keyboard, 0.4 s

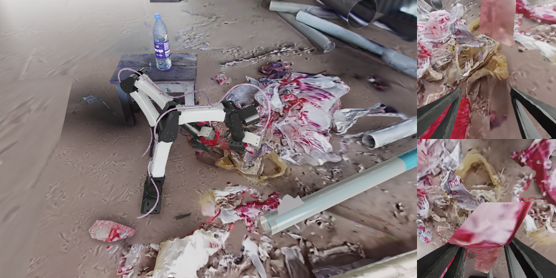R 146 890 926, 26 95 16, -32 24 -92, 54. L 7 952 1023, 71 70 -11, -43 29 -86, 78. Camera 1075, 0 67 74, 100 1 0

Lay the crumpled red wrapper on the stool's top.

R> f1 x7 L> d8 r20 s28 k6 e2 l10
